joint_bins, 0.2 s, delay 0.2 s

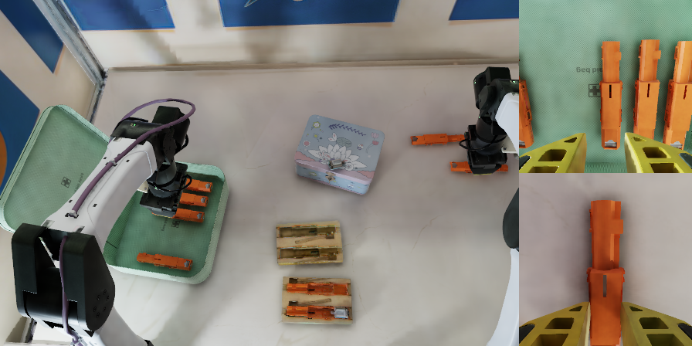R joints -5 136 115 -68 11 87, 461 -380 23, -1 -19 -98, -100 3 0, 18. L joints -8 104 82 -69 -10 -90, 329 288 94, -1 18 -98, 99 -13 -3, 24. Camera 11 7 856, 45 11 -89, 5 -99 -10

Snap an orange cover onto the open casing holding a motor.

129 127 142 112 128 127 8 128 128 128 128 128 128 63
